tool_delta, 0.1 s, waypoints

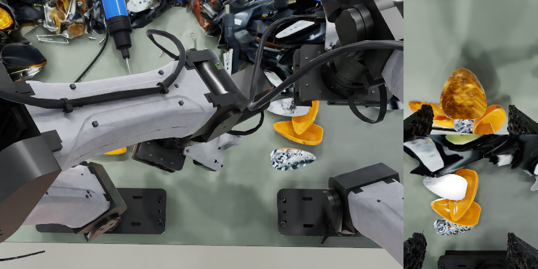R 145 568 189, 0 100 7, 100 0 -2, 63. L -105 664 152, -43 90 10, -28 -2 -96, 58. Camera 704, -4 97 22, 100 4 0

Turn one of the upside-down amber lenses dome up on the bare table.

R500500500501500499499 L502496515502501500499
